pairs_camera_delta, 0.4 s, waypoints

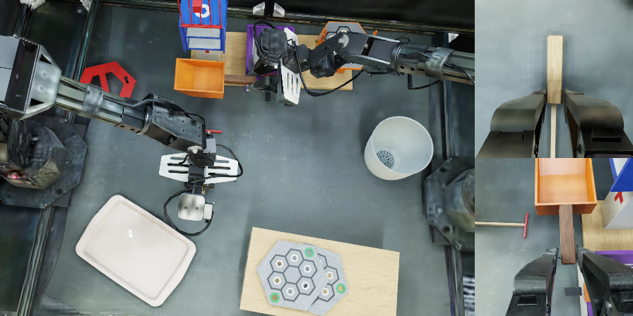R 29 -160 894, -77 16 61, 3 -96 29, 15. L -75 59 925, -3 45 89, -100 -7 0, 13. Camera 916, 1 -30 -96

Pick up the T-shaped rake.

R: grip=-15 | L: position x=+1 y=-3 z=+1 rotation rx=+0.0 ry=+0.1 rz=-0.3 grip=+27
